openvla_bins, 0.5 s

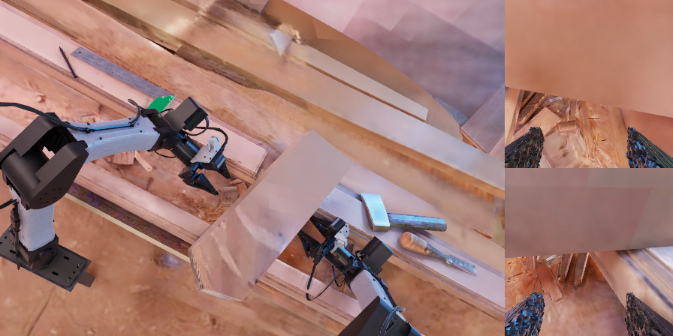R 145 155 909, -69 -64 34, 71 -51 48, 55. L -81 38 846, 66 69 30, -48 70 -53, 57. Camera 932, 25 -39 -89

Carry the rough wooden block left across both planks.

128 128 128 128 128 128 152 125 142 149 121 148 120 154
